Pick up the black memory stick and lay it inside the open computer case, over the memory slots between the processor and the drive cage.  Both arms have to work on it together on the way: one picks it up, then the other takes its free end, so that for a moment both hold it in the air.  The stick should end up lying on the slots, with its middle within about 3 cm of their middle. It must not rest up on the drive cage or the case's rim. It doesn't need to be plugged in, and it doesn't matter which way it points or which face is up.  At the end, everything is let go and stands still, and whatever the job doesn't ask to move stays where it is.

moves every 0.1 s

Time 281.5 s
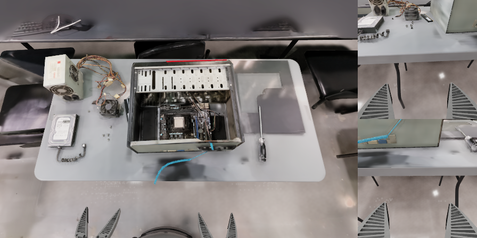C571 R536704220500565576600502499119e525645075 L425703224502564577600501496118e408645077 E500530

R495488499499493496500 L500494499500502500500 B500500498 E502500
R490476498497487493500 L500488498500503500500
R492468499497485491491 L501485496500504500492
R493467500498485490491 L502485496501504500492
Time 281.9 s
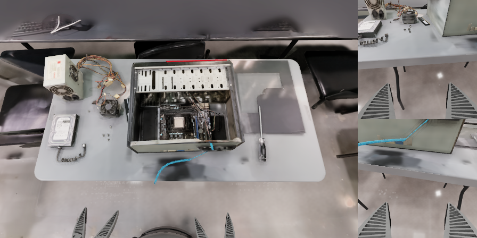C571 R530696219492569572598494517111e534644078 L425698224506563577600501492113e406644077 E500530

R494467499498485490492 L501486496501504500492
R495467500497485490500 L501487496500504499495
R494466500497485490493 L501486496500504500493
R494465501498485490495 L499485496500504500495
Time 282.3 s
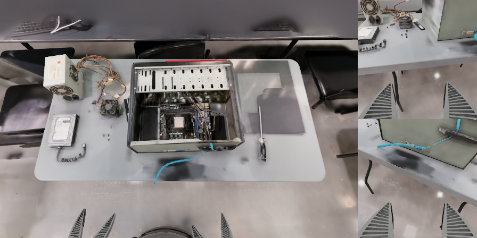C571 R525684217485574565590483540101e548639087 L425692222511563577599501486103e402643077 E500530

R495465501498485490492 L500485496500504500493
R496465502498485491495 L499485497500504500495
R497463503498486490493 L500484497501504500494
R498462503498486489495 L499483497501504500495
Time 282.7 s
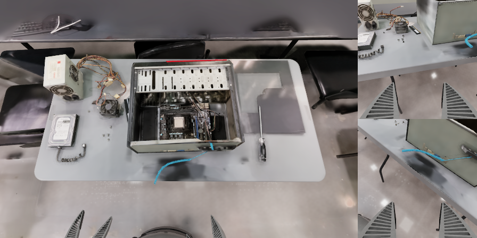C571 R517675214478580556575477562090e564626099 L426686221515562577598501480094e397642077 E500530

R504457507499487488493e538440538 L500485496500504499493
R506453512501487489495 L499485497500504500495
R497456508500486491493 L499484498501504500493
R494456508500485492495 L499484497501504500495
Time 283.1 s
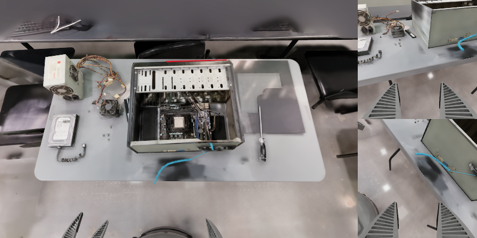C571 R515662213478586547556471578080e575605111 L426680219520561576597500475085e393640077 E500530

R493455508500485492493 L499484497500503500494
R493455508500485491495 L500484497500504500495
R490455508500485492493 L500483498501504500493
R488455507500485492495 L499484497501504500495
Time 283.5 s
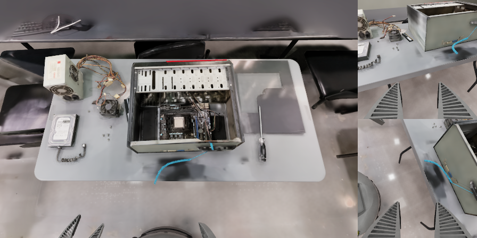C571 R512650212480590538534470589070e576587119 L426674218524561575595500469076e389638078 E500530

R492470507501491495500 L500490498
R492473506501492496495 L499491499500502500495
R493479500499490495495e495470508 L501490498500502500495
R491475502500490495500e494469508 L499489499500502500500
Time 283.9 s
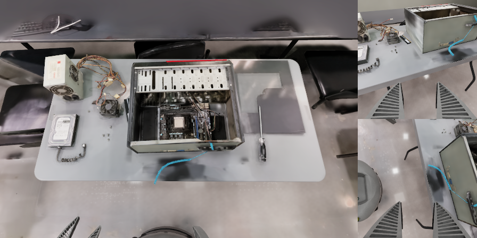C571 R509641212481592534519470593064e575576122 L426670217527561575594500466070e386637078 E500530

R494480504501494497500 L500493499
R495485503500495498495 L499494500501501500495
R496489501499495497495 L501494499501501500495e491495499
R496488502500495497500 L501495499500501500500e490494500
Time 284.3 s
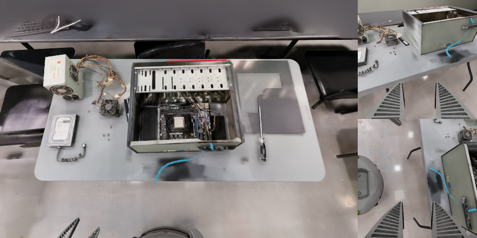C571 R508636213482593532511470595058e573570124 L427668217528560575594500465066e384635079 E500530

R496491501500496498500 L497496500
R497493501500497498500e498483501 L499496500500501500500
R498494500500497498500e498482501 L500496500
R497487504501497499500 L500496500
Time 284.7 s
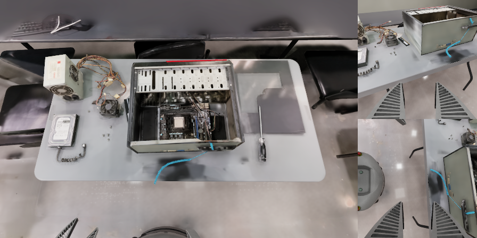C571 R507633213483594530507470595058e572565125 L426667217528561574593500464066e382634079 E500530

R497492502500497499500 L501497499500501500500
R498495500500497498500 L501497499
R499496501 L500497500
R499498501e500490500 L500498500
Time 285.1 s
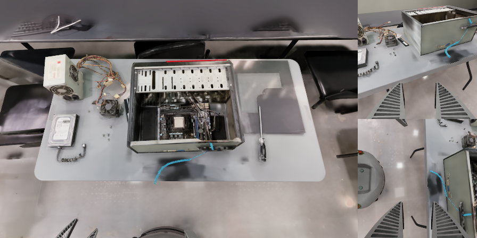C571 R506632212484594529504471596058e571563125 L426666216529561574593500464066e382634079 E500530

Re500492500
R499495503
R499498501
R500498501
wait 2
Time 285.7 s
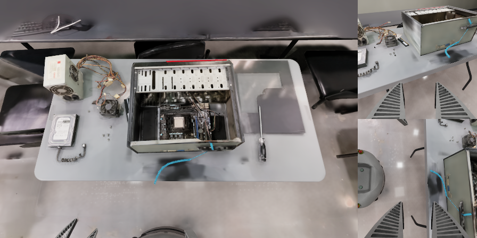C571 R506632213484594530503470595058e571561125 L426666216529561574593500463066e382634079 E500530

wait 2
B505499501
B510499501
B515498501
B519497501
B521496501
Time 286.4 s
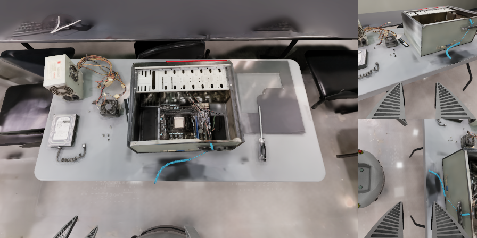C571 R506631215484594530503470595058e571561128 L426666219529561574593500463066e382634082 E500530

B522495501
B522495501
B522495502
B522495502
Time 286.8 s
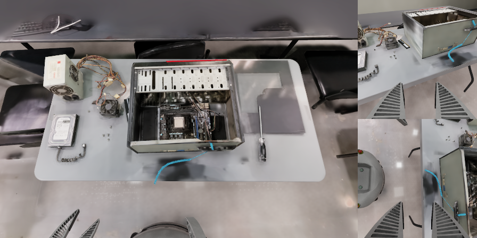C571 R507631220484594530503470595058e572561133 L427666224529561574593500464066e382634087 E500530

B522495502
B522494502
B522494501
B522494501
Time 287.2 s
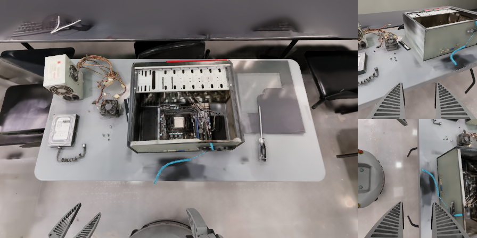C571 R507631225484594530503470595058e572561138 L427666228529561574593500464066e383634091 E500530

B522494502
B522495502
B521495502
B521495502
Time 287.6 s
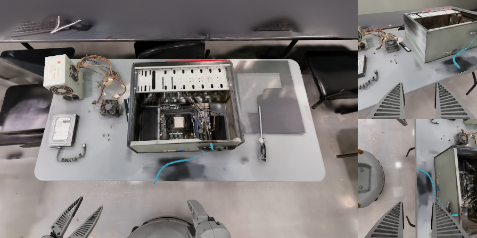C571 R508631230484594530502470595058e573561143 L428666233529561574593500464066e384634096 E500530

B521494501
B522494501
B522494501
B522494502
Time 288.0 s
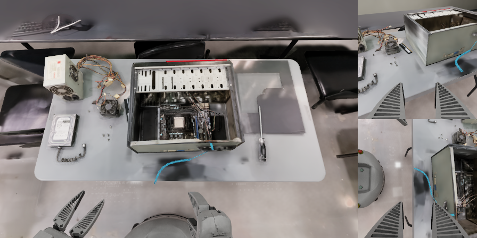C571 R508631235484594530502470595058e574561148 L429666238528561574593500464066e385634101 E500530

B522495502
B522495502
B522495502
B522495501
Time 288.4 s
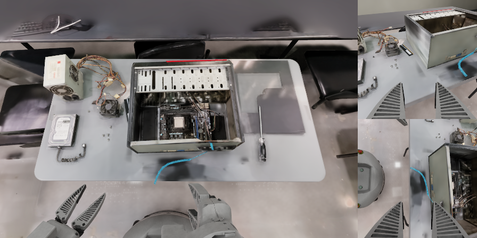C571 R509631240483594530502470595058e575561154 L429666243528561574593500465066e386634105 E500530

B522494501
B522494502
B522494502
B522494502
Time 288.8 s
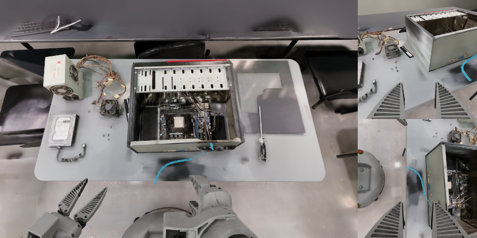C571 R509631245483594530502470595058e576561159 L430666248528561575594500465066e387634110 E500530

B522494502
B522495501
B522495501
B522495502
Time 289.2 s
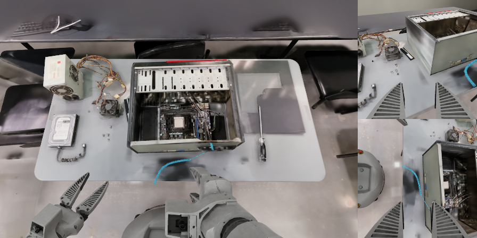C571 R510631250483594530501470595058e576561164 L430666253528561575594500465066e388634115 E500530

B522495502
B522494502
B522494502
B522494501
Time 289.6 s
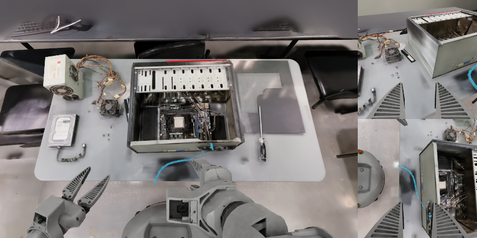C571 R510631256483594530501470595058e577561169 L431666257528561575594500465066e389634120 E500530

B522494501
B522494502
B522495502
B522495502
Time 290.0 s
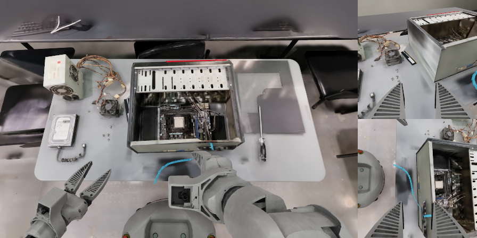C571 R511631261483594530501470595058e578561175 L431666262527561575594500466066e390634124 E500530

B522495501
B521494501
B521494502
B521494502
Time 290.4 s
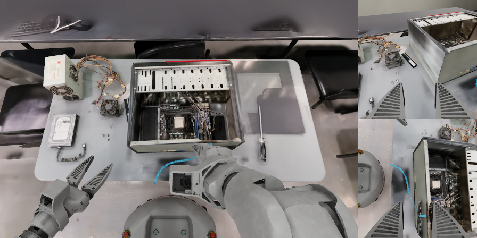C571 R512631266483594529501470595058e579561180 L432666267527561575594500466066e391634129 E500530

B522494502
B522495501
B522495501
B522495502
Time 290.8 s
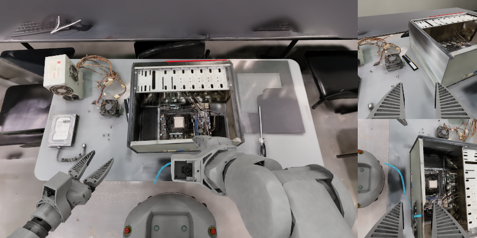C571 R512631271483594529500470595058e579561185 L432666272527561575594500466066e391634134 E500530

B522494502
B522494502
B522494501
B522494501
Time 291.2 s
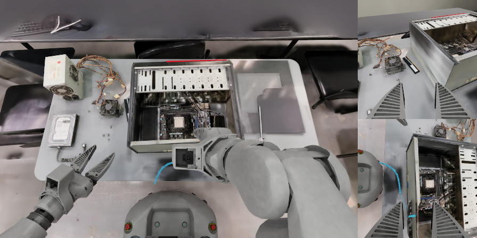C571 R513631276483594529500470595058e580561190 L433666277527561575594500466066e392634138 E500530

B522495502
B522495502
B522495502
B522494501
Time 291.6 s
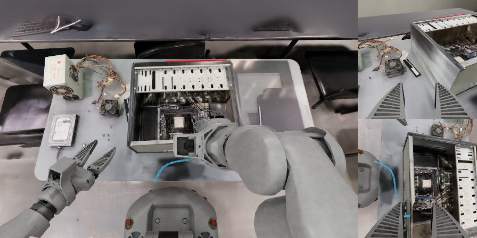C571 R513631281483594529500470595058e581561195 L433666282527561575594500466066e393634143 E500530

B522494502
B522494502
B522494502
B522494501
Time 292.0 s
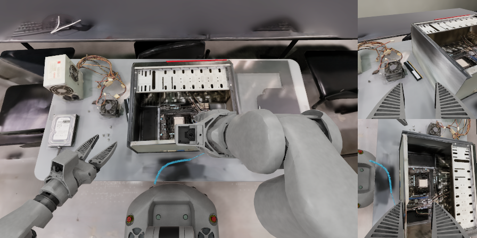C571 R513631286483594529500470595058e581561201 L434666286526561575594500467066e394634148 E500530

B522495502
B521495502
B521495502
B521494501
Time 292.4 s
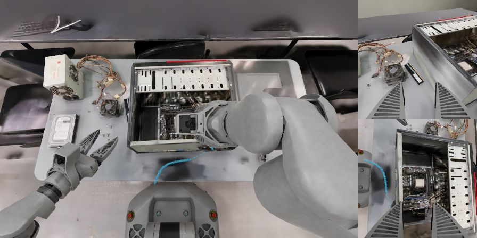C571 R514631291483594529499470595058e582561206 L434666291526561575594500467066e395634153 E500530

B522494501
B522494502
B522494502
B522495502
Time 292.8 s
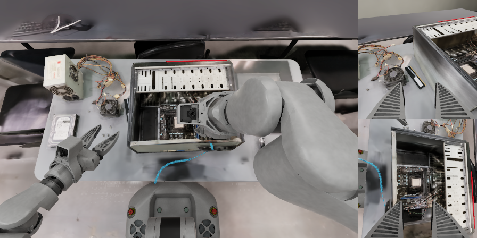C571 R514631296483594529499470595058e583561211 L434666296526561575594500467066e396634157 E500530

B522495502
B522495501
B522494501
B522494501
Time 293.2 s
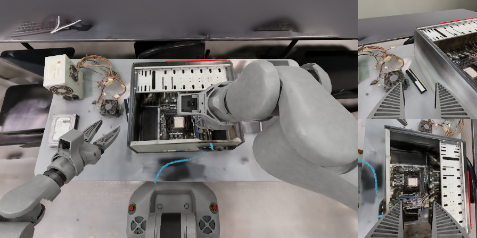C571 R515631301483594529499470595058e583561216 L435666301526561575595500467066e396634162 E500530

B522494502
B522494502
B517495502
B512496501
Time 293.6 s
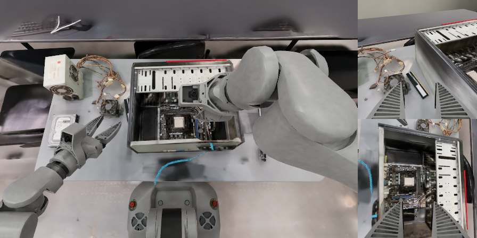C571 R515631305483594529499470595058e584561221 L435666305526561575595500468066e397634166 E500530

B507497500
hold
hold
hold
hold
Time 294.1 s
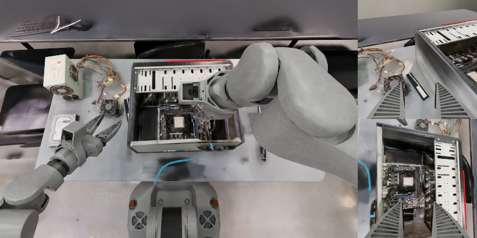C571 R515631307482594529499470595058e584561222 L435666306526561575595500468066e397634168 E500530

L504513506499499500478
L508527511497497500478
L507521509498498500492
L507518509499498500479
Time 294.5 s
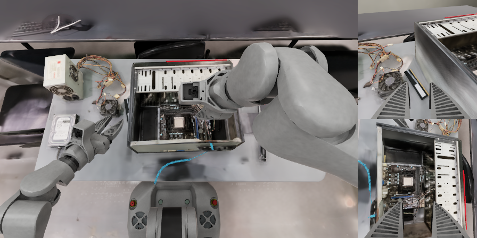C571 R515631307482594529499470595058e584561222 L438674309524563574595499470036e401635170 E500530

L506521511498497501479
L508521509498498501492
L504511507
L503510505499499500480
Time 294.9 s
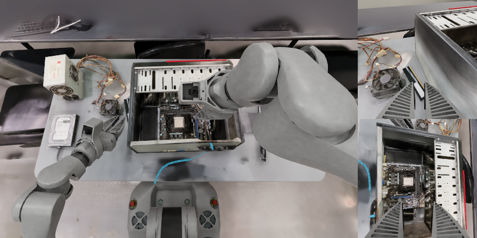C571 R515631307482594529499470595058e584561222 L440681312522565573596499472012e404636173 E500530

L503511506499498500480
L504510506499498501500
L503508505e500498506
L502507504e498497504
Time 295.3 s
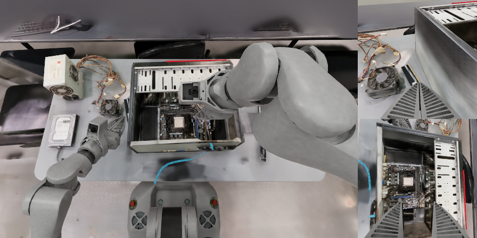C571 R515631307482594529499470595058e584561222 L441684314520566573597500474000e406636175 E500530

L500506503499499500500
L502505502
L503506502
L503506502
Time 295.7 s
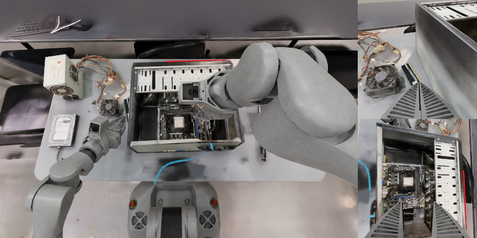C571 R515631307482594529499470595058e584561222 L441686315519566572597499475000e406636175 E500530

L502505503
L501503502
L501502501
hold
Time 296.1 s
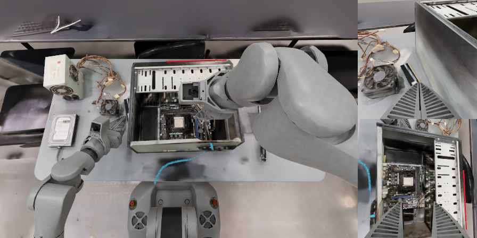C571 R515631307482594529499470595058e584561222 L442687315520566572597499475000e406636176 E500530

hold
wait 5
L500508504499503501540
L500516508499507501540
L498515511500505501532
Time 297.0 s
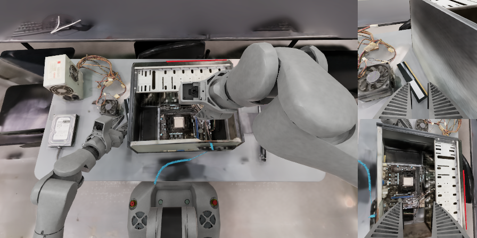C571 R515631307482594529499470595058e584561222 L443692317523567570595500470037e404634178 E500530

L498513511501501501511
L502513510500500500505
L503512509
L502506507
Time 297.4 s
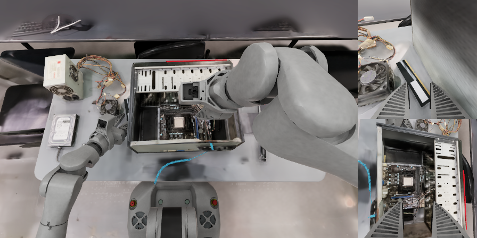C571 R515631307482594529499470595058e584561222 L443697320523567570595500469044e405633180 E500530

L501504504
L501506502
L501505501
L501503501
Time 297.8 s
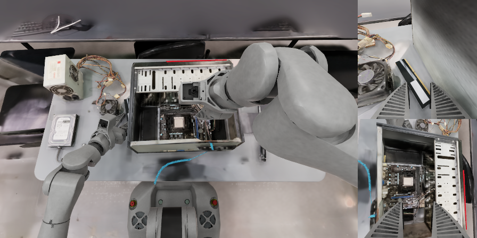C571 R515631307482594529499470595058e584561222 L443699321523567571595500469044e406634181 E500530

L499502501500496500500
L497501501500491500500
L497501500500489499500
L499501499500489499500
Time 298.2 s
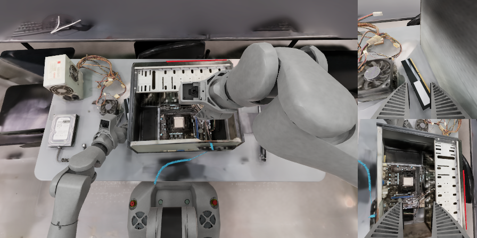C571 R515631307482594529499470595058e584561222 L441699322513567573598501482044e411637180 E500530

L499501499499489499495
L499501500499489499495
L498501501500489500495
L498501500500489499500
